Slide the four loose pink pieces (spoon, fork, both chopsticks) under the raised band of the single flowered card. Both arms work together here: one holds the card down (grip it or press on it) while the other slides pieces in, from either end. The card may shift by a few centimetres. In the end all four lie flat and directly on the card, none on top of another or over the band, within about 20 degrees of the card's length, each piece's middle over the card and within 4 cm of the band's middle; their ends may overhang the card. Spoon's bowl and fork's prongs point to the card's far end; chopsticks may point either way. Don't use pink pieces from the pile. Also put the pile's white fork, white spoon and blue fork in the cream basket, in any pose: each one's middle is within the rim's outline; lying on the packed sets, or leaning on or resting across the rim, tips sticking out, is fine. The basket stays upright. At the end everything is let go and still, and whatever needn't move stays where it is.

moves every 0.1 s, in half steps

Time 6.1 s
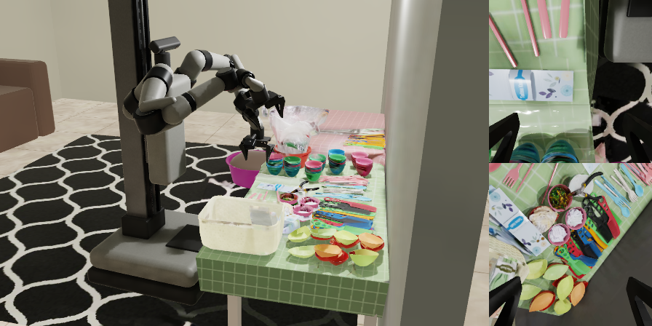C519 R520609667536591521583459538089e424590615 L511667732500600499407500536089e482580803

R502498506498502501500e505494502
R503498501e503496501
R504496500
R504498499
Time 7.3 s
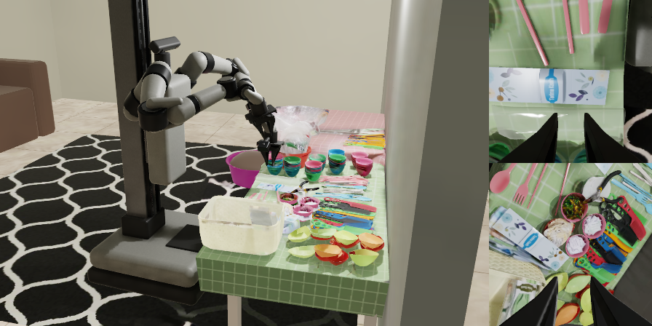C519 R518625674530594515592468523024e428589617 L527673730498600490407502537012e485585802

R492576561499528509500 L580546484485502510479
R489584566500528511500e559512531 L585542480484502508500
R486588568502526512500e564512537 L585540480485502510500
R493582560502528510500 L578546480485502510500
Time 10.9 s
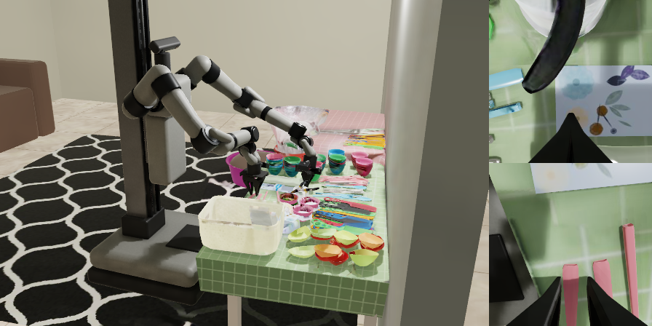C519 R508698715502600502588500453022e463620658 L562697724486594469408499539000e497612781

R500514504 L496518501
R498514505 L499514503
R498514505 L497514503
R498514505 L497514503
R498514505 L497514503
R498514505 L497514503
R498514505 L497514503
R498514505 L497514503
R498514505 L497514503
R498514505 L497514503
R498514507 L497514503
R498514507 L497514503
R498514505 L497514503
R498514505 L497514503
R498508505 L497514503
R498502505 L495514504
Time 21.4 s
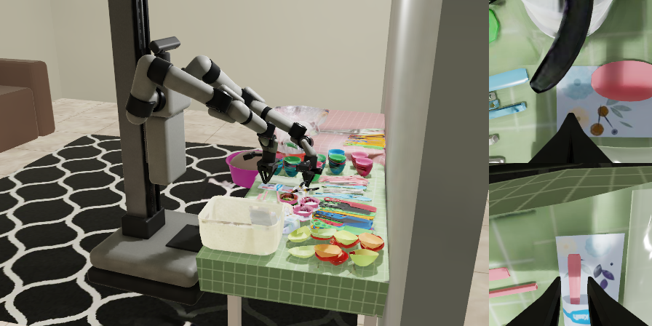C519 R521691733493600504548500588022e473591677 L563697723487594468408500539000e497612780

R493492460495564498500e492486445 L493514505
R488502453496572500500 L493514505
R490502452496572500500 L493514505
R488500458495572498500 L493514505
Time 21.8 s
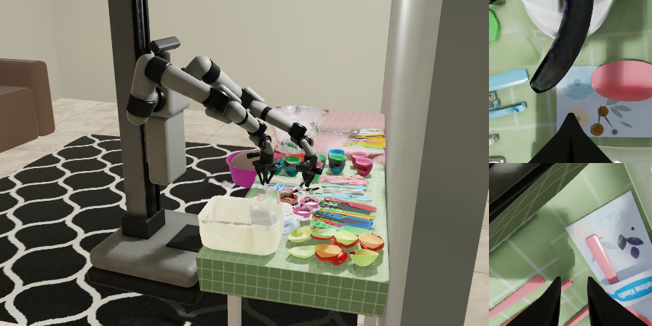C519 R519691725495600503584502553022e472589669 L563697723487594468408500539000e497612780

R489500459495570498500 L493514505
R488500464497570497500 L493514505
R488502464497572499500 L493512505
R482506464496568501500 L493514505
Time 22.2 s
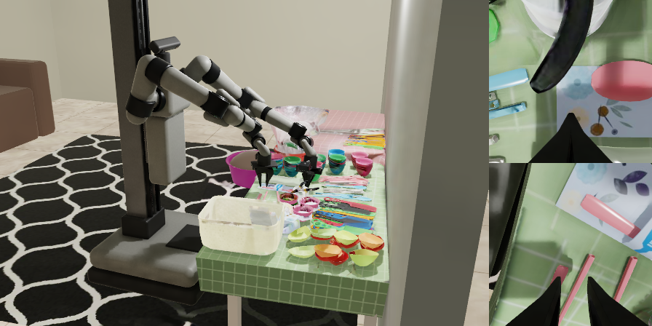C519 R517690718499600501600501505022e471593664 L563697723487594468408500539000e497612780

R483504466497566499500e488558470 L493514505
R484504476497546499500e490552474 L493512505
R484508481499530503500 L493512505
R489506487499514503500 L493514505
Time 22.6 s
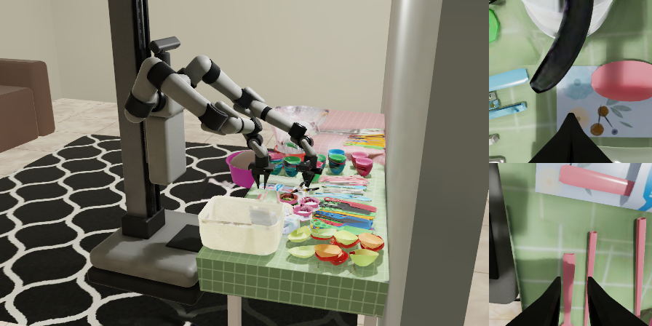C519 R515690714500600500597500476022e470601661 L563697723487594468408501539000e497612780

R495502493 L493512503
R495502498 L493514505
R497500497 L493512505
R497500497 L493512505
R496502495 L493512505
R496502495 L493514505
R497500497 L493512505
R496500495 L493512505
R496502495 L493514505
R495502498 L493512505
R496500495 L493514505
R496500495 L493514505
R493514498 L493512505
R492524501 L493512505
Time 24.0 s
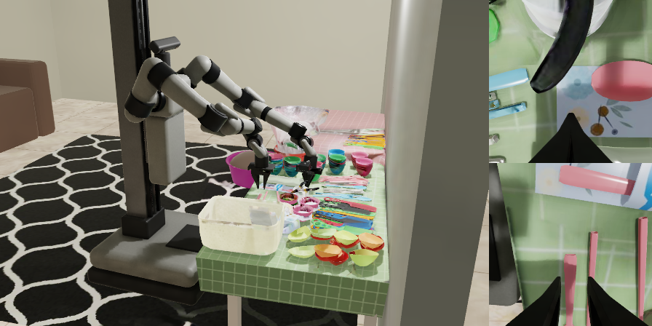C519 R514691715500600501597501475022e469602660 L563697723487594468408501539000e497612780

R491526504 L493514505
R494522500 L493512505
R498516501 L493514505
R499516498 L493514505
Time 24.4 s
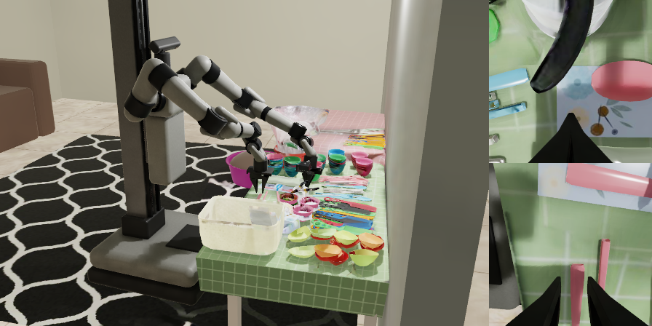C519 R513695715499600501597501474022e469605661 L563697723487594468408501539000e497612780

R500514496 L493514505
R499510496 L493512505
R499510498 L493514505
R499512498 L493512505
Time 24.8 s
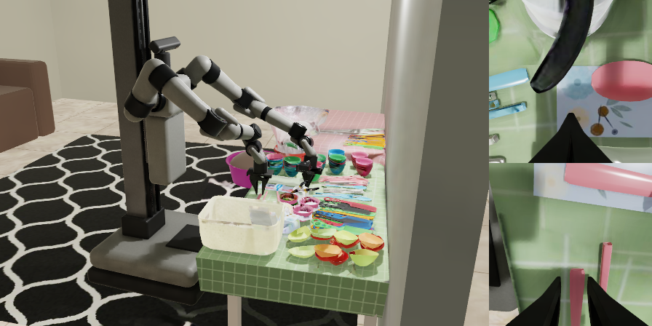C519 R513697715499600501597501474022e469606662 L563697723487594468408501539000e497612780

R499514498 L493512505
R499508498 L493514505
R499506498 L493514505
R499506498 L493514505
R499506498 L493512505
R499506498 L493514505
R499506498 L493514505
R499506498 L493512505
R499506498 L493512505
R499506498 L493514505
R499506498 L493514505
R499506498 L493512505
R499506498 L493514505
R499506498 L493514505
R499504498 L493512505
R499502498 L493514505
R499502498499500498495 L493514505
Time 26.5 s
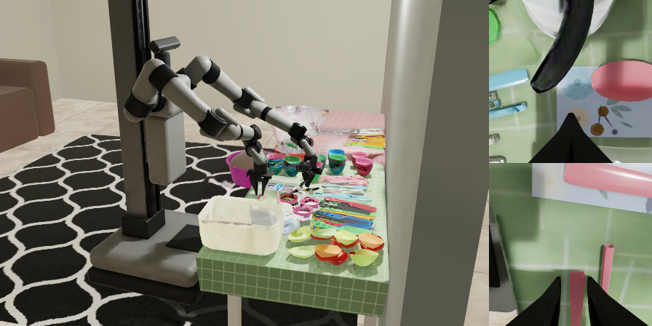C519 R513698715499600500597501474022e469606662 L563697723487594468408501539000e497612780

R499502498499500498495 L493514505
R499502498500500500492 L493514505
R497502497500500500492 L493514505
R497502497500500500494 L493514505
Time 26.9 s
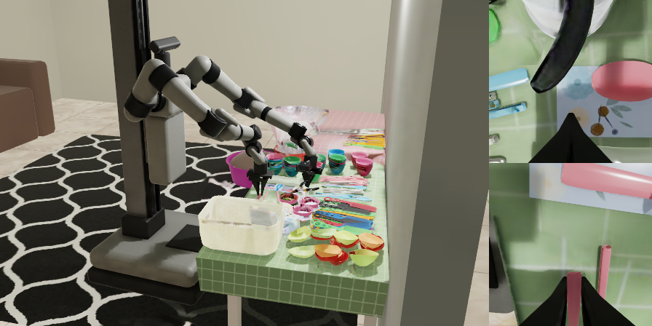C519 R514698715500600500597500474012e469606662 L563697723487594468408501539000e497612780

R497502497498500501495 L493514505
R497502499498500501495 L493514505
R497502499500500500495 L493514505
R497492497500500500506 L493514505
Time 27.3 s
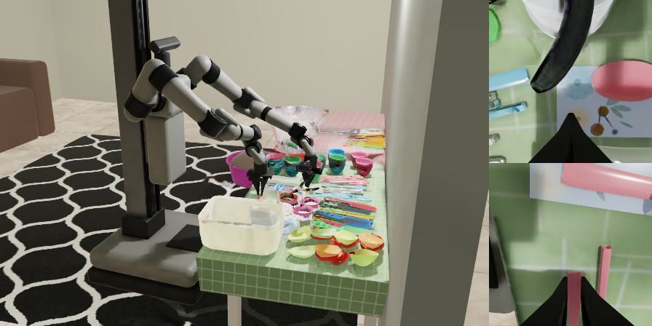C519 R514698715500600501597500474011e469606662 L563697723487594468408501539000e497612780

R497480497 L493514505
R493470505498494501500 L493514505
R491464510498490501500 L493512505
R479476528498466501500 L493514505
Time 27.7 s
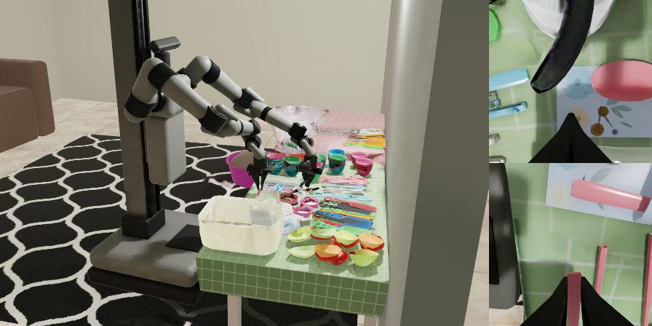C519 R513693717500600501598500482011e470602662 L563697723487594468408501539000e497612780

R467490543498446501500 L493512505
R467496553499438498500 L493514505
R470490565501438497500 L493514505
R468494562499438498500 L493514505
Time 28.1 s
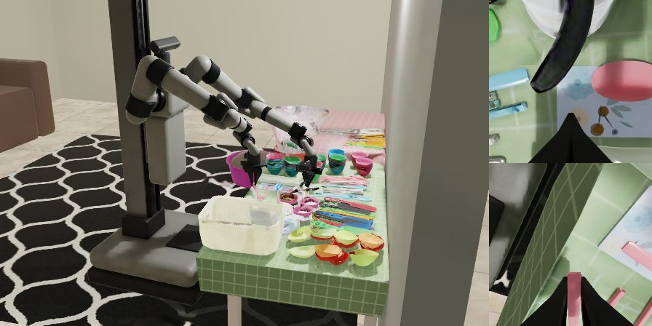C519 R506692728499600501597500523011e471594667 L563697723487594468408501539000e497612780

R462498558498438501500 L493514505
R465498559500438500500 L493514505
R467498560499438498500 L493514505
R465498559499438498500 L493512505
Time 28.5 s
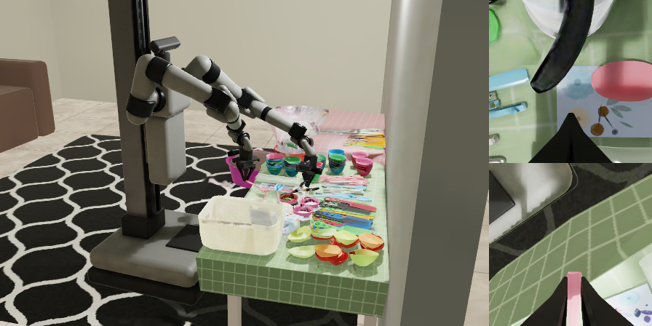C519 R498692742498600502577500564011e473590674 L563697723487594468408501539000e497612780

R467498558500438500500 L493514505
R473502551500440500500e502498533 L493514505
R473504547497440499500e502504533 L493512505
R486512529498464501500 L493514505
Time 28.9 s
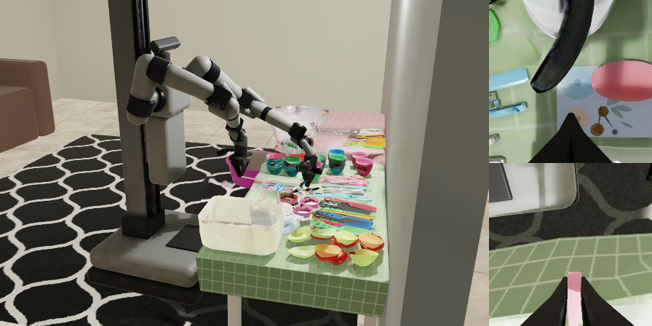C519 R493692752498600501544500590011e473589681 L563697723487594468408501539000e497612780

R499520513501486502500 L493514505
R508520499 L493514505
R509518490 L493514505
R504510494 L493514505
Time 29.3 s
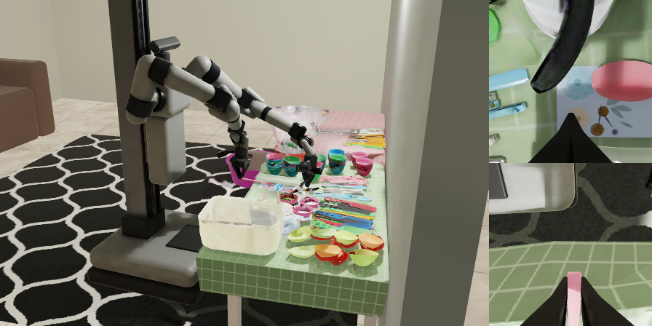C519 R494695753497600501541501591011e473591683 L563697723487594468408501539000e497612780

R500504496 L493514505
R499502496 L493514505
R499502496 L493512505
R499502496 L493512505
R499502496 L493514505
R500504496 L493514505
R500502496 L493514505
L493514505
L493512505
L493514505
L493512505
L493512505
R509506490501500504509 L493512505
R517510483504500509500 L493514505
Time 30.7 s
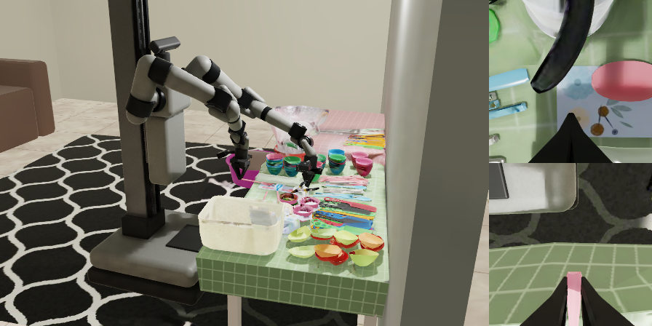C519 R494696753495600501539501592011e473592683 L563697723487594468408501539000e497612780

R523508481503500507500 L493514505
R521502483 L493514505
R525500488 L493512505
R539498485503500501500 L493512505
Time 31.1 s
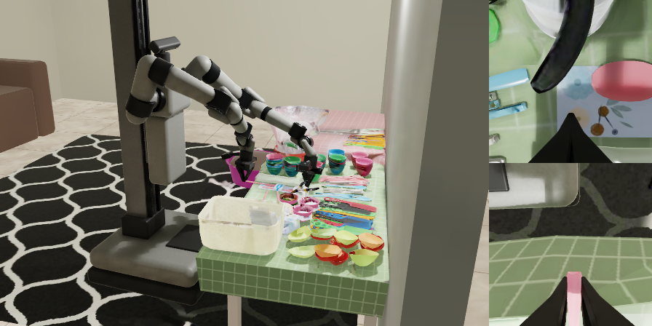C519 R499696750493600503539500592011e473593681 L563697723487594468408501539000e497612780

R547500477501500502500 L493514505
R546500474 L493512505
R546500474498498501500 L493514505
R546500476 L493514505
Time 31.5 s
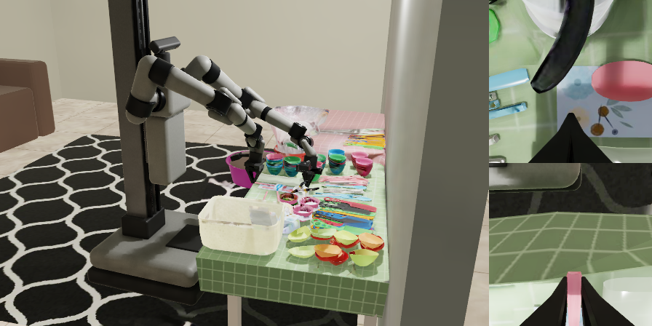C519 R509696744492600503538501592011e473594681 L563697723487594468408501539000e497612780

R538500481501498502500e500518496 L493514505
R524500491e500516496 L493514505
R509502496 L493514505
L493514505
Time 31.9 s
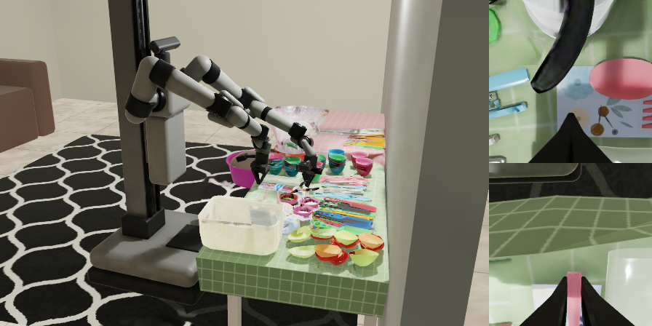C519 R514696742491600504538500592011e474596681 L563697723487594468408501539000e497612780

L493514505
L493514505
L493512505
L493514505
L493514505
L493512505
L493514505
L493514505
L493512505
L493514505
L493514505
R510500498499496498500 L493514505
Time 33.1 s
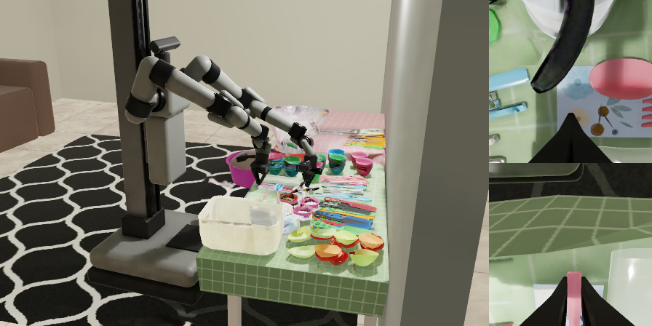C519 R514697742491600503537500593011e474596681 L563697723487594468408501539000e497612780

R522502496499494496500 L493514505
R531502497 L493514505
R535502502499498496500 L493514505
R535502502499500496500 L493514505
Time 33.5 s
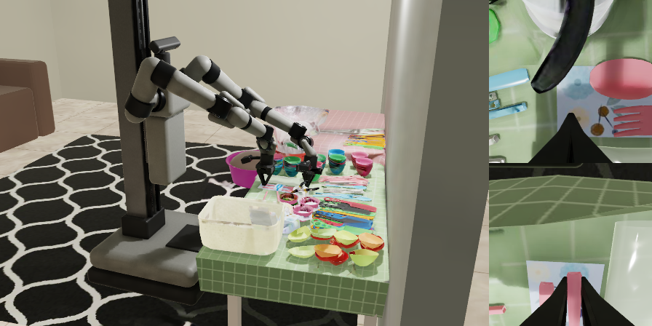C519 R520697741493600501535501594011e474598684 L563697723487594468408501539000e497612780

R532502500 L493514505
R525500499501504497500e500514504 L493514505
R514500499e500514496 L493514505
R504502500502502499514 L493514505
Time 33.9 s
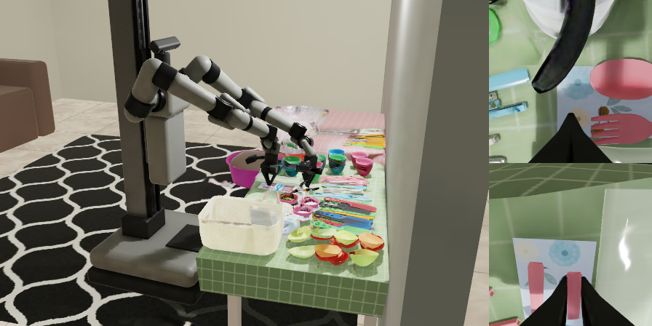C519 R525697741495600501536501593011e474600687 L563697723487594468408501539000e497612780

R502502499500502500512 L491514505
R502500499500502500506 L491514505
L493514505
L493514505
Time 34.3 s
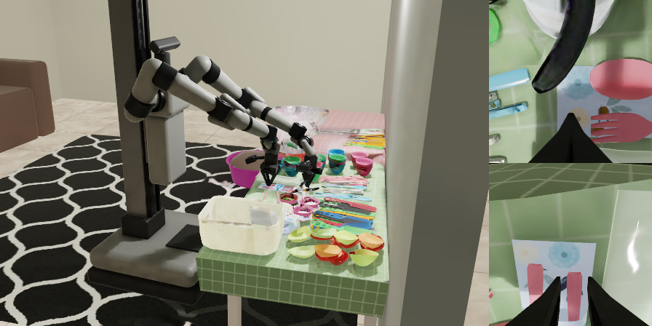C519 R525697741495600501536501593023e474600686 L563697723487594468408501539000e497612780

L491514505
R500490500 L491514505
R502480499 L493512505
R503466492500506500540 L493512505
R505460485500514500540 L491514505
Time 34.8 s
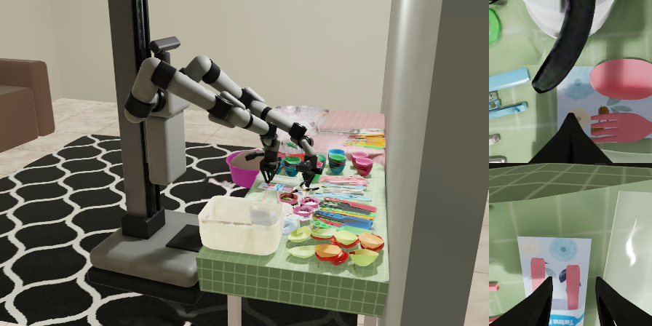C519 R524693741495600502538500593046e474597684 L563697723487594468408501539000e497612780

R507474467497538499531 L491514505
R508490454497560497512 L493512505
R504500445496568500500e495500442 L491512505
R504502443496566500500e493506449 L491514505
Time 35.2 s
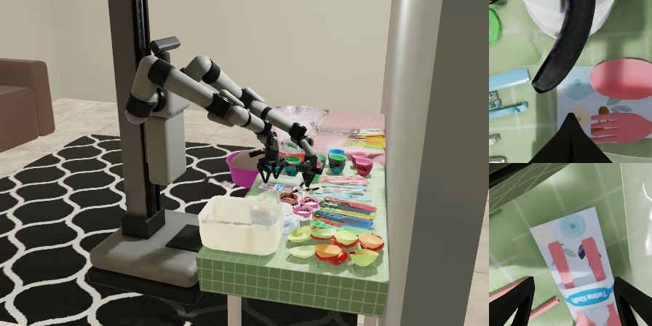C519 R526690733497600501571501570067e473595675 L563697723487594468408501539000e497612780

R502502450498568501500 L493512503
R499502453500566500500 L493512503
R500500457499566498500 L493512505
R502500454497568499500 L491512505
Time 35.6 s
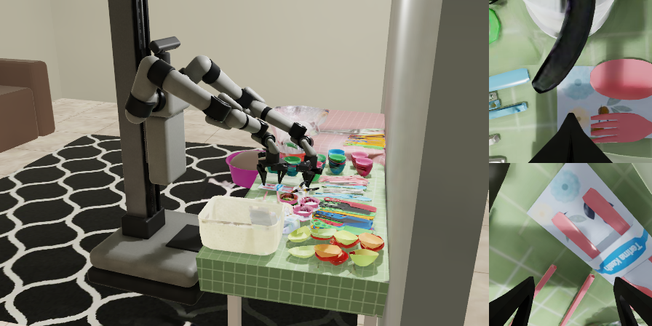C519 R526690724499600500596501528067e472596669 L563697723487594468408501539000e497612780

R501502459499564498500 L493512505
R500502461499562498500 L493512503
R497504471500546500500 L491512505
R497504482500528500500 L491514505
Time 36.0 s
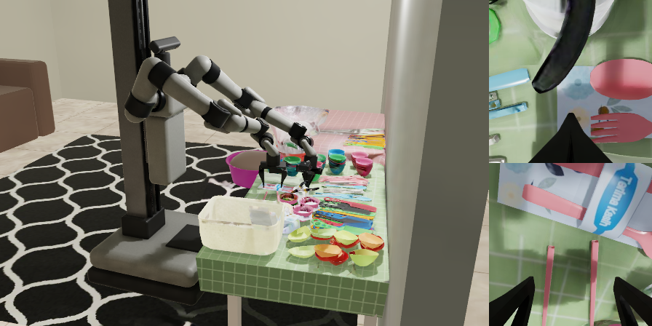C519 R526690717500600500600500491067e472600667 L563697723487594468408501539000e497612780

R497502493500512500500 L493512503
L493512503
L493512505
L491512505
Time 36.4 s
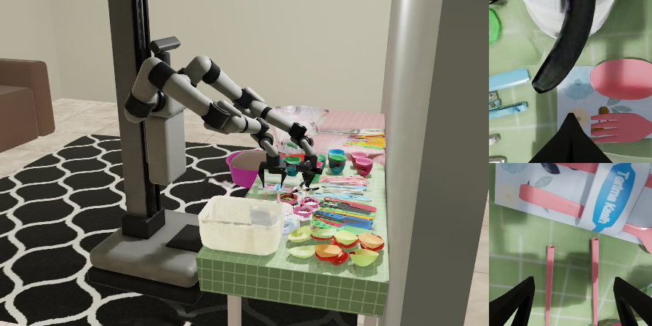C519 R526690717500600500599500488067e472601666 L563697723487594468408501539000e497612780

L491514505
L493514503
L493512503
L491514505
L491514505
L491514505
L491512505
L491514505
L493512503
R500512500 L493512503
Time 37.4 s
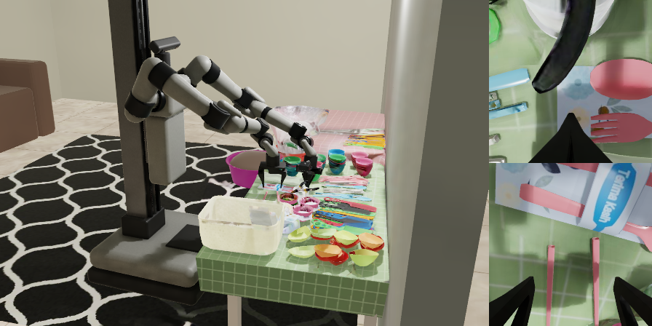C519 R526691716500600500599500487067e471601666 L563697723487594468408501539000e497612780

R498524501 L491514505
R497526503 L491514505
R500522500 L491514505
R503516507 L491512505
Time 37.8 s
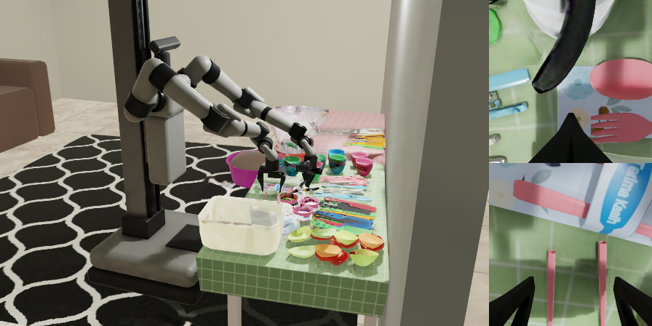C519 R525695716499600500599501486067e471604667 L563697723487594468408501539000e497612780

R502514506 L493512505
R501514504 L493512503
R501510502 L491512505
R503510503 L491514505
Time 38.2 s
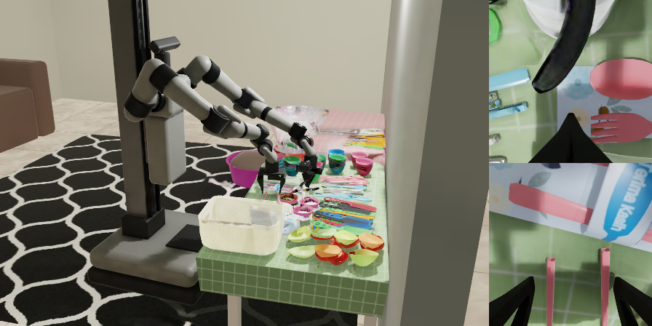C519 R525697716499600500599501486067e471605667 L563697723487594468408501539000e497612780

R503510503 L491514505
R501512504 L493512503
R501508504 L491514505
R501504504 L491514505
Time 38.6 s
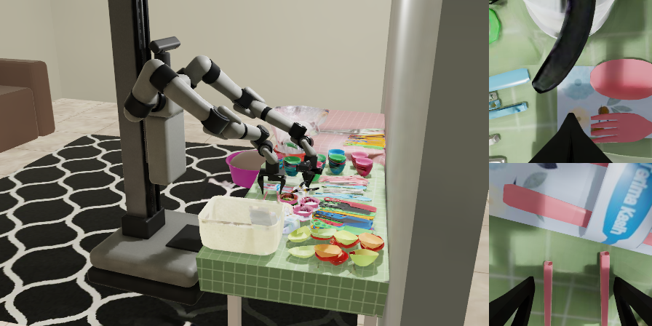C519 R526698716499600500599501486067e471605668 L563697723487594468408501539000e497612780

R501504502 L491514505
R501504502 L491514505
R501504502 L491514505
R501504502 L491512505
R501504502 L491514505
R501504502 L491514504
R501504504 L491512504
R501504504 L491512505
R501504502 L491512504
R501504502 L492512501
R501504502 L492512501
R501504502 L491512505
R499504503 L491514505
R501502502 L491514505
R501502502500496500495 L491512504
R501502502500496500495 L491514505
R499502503500498500492 L493512503
R497502503500498500492 L493512503
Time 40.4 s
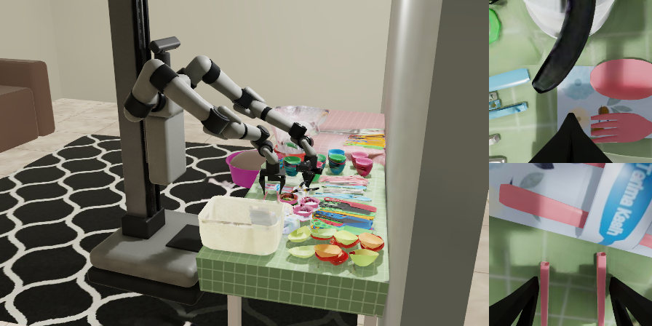C519 R526698716500600500599500487058e471605668 L563697723487594468408501539000e497612780

R496502501500498500492 L491514505
R496502501500498500492 L491514505
R498502501498498501492 L491514505
R498502501498500501492 L491514505
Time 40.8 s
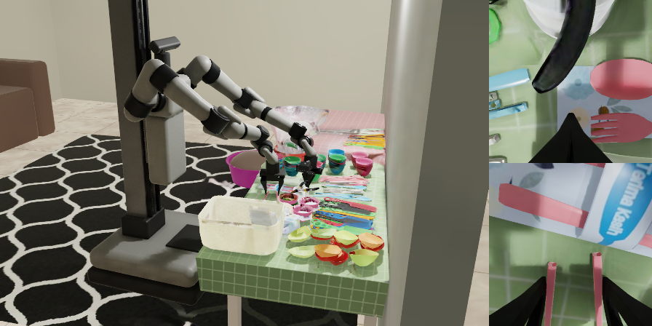C519 R526698716500600500599500487045e471605668 L563697723487594468408501539000e497612780

R496502501501500502492 L491514505
R497502503501498502492 L491512505
R498502501501498502492 L491514505
R498502501500500500492 L493512503
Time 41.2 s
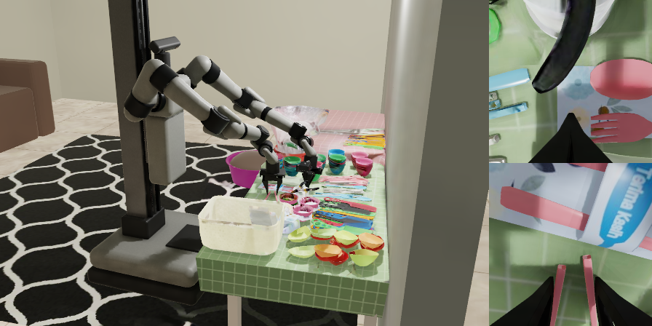C519 R526698716501600500599500488033e471605668 L563697723487594468408501539000e497612780

R497502499500500500492 L491512504
R496502501501500502492 L491514505
R498502501501500502492 L491512504
R497500503501500502492 L493512503
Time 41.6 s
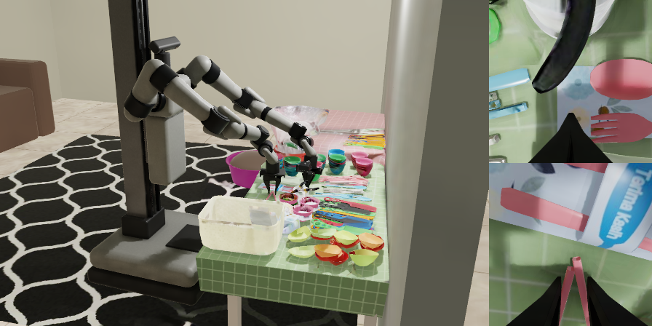C519 R526698717501600500599499488020e471606668 L563697723487594468408501539000e497612780

R496500501498500501492 L491512504
R496500501498500501492 L491514505
R498502501500498500494 L491514505
R497502499501500502495 L491514504
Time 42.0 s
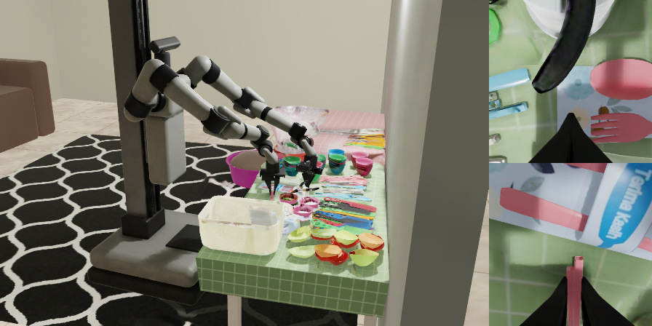C519 R526698717501600500599499488011e471606668 L563697723487594468408501539000e497612780

R497502499499500503495 L491514505
R498500501498500501495 L491512505
R497502499501500502495 L491512505
R496490500501498502506 L491514504
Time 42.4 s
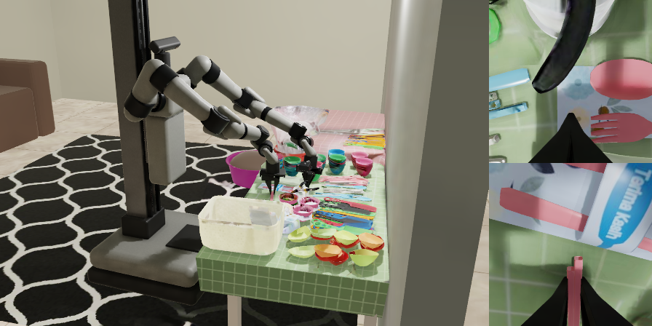C519 R526698717501600500599499488010e471605668 L563697723487594468408501539000e497612780

R496478500 L491512504
R488466509498492501500 L491512504
R482462514498484501500 L491514504
R458476536501462502500 L492512501
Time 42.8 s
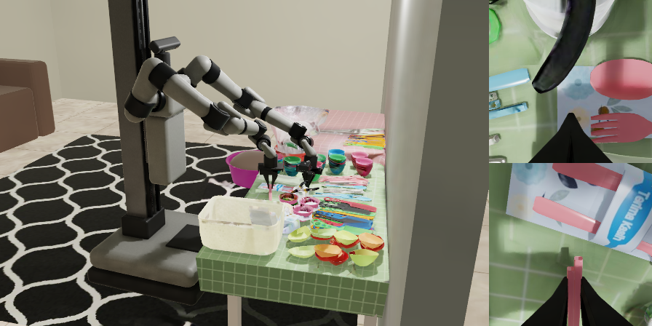C519 R523692720501600501600499497010e471601667 L563697723487594468408501539000e497612780

R441492547501444502500 L491512504
R430500557498434501500 L491514505
R434498558498434501500 L491512505
R437496559500436500500 L491512505
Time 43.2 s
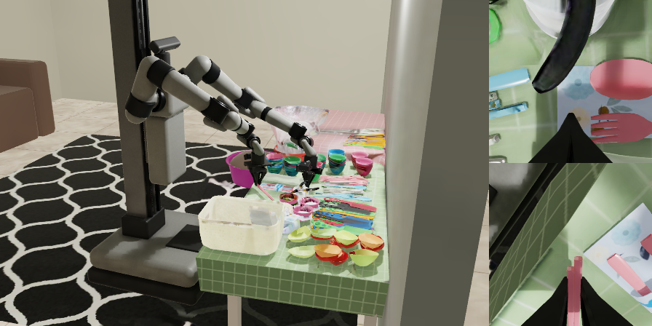C519 R510693730499600501592501540010e471596667 L563697723487594468408501539000e497612780

R434494566502434499500 L491514505
R431494565500432500500 L493512503
R432496563497432499500 L493512503
R435496564499434498500e506494532 L491514505
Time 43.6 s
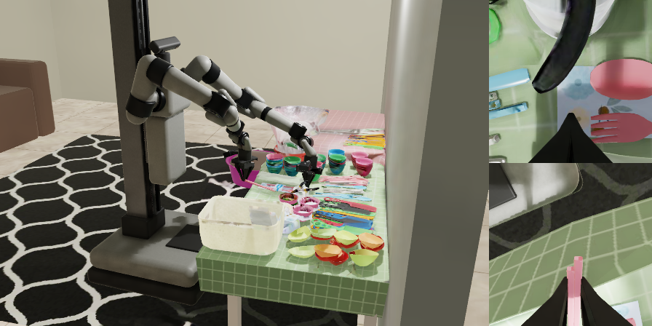C519 R496692743498600501563500578010e472593672 L563697723487594468408501539000e497612780

R433498565500434500500e505500535 L491514505
R459508539501456502500 L491514505
R485518517499476503500 L491512505
R509516501498492501500 L491514505
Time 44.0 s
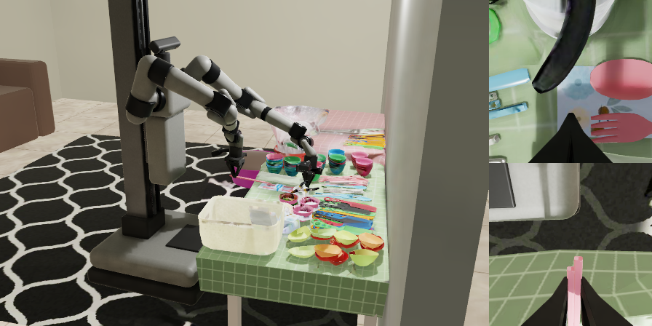C519 R489693752497600502539499592010e473594677 L563697723487594468408501539000e497612780

R512516491 L491512504
R503508497 L491512505
R502504495 L491514504
L491512504
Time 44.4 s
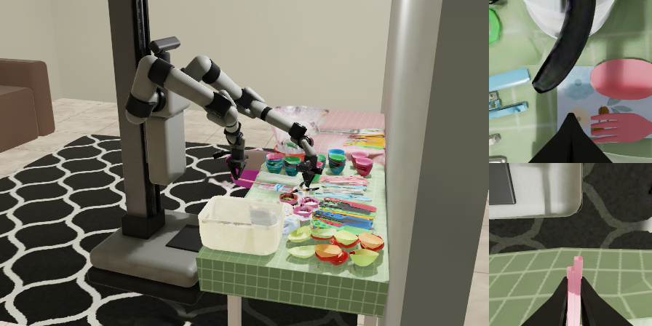C519 R490695751496600501539500592010e473595677 L563697723487594468408501539000e497612780

L491514504
L491512504
L491514504
L491512504
L491512504
L491512504
L493512503
L493512503
L491514505
L491514505
R506504498501500502509 L491514505
R511510496502500506500 L491514505
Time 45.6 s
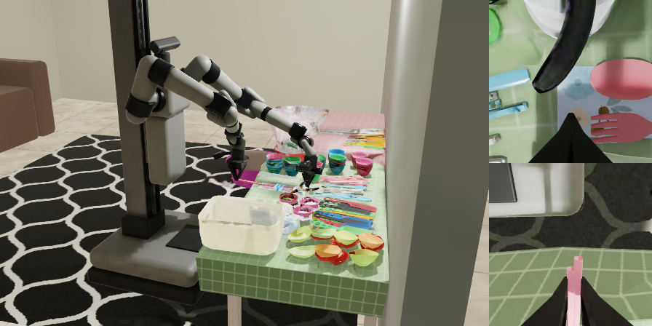C519 R490696750495600501538501592010e473595677 L563697723487594468408501539000e497612780

R516506496 L491514505
R514500499 L491512505
R525496497 L491514505
R535498491 L491512504
